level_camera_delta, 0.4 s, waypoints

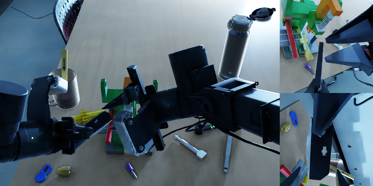R -53 410 404, -89 42 18, -33 -86 40, 39. L -100 410 363, 61 51 61, 79 -47 -40, 6. Camera 600, 0 65 76, 100 0 0

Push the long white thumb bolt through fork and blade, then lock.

R541499494493508502501 L500500500500500500494
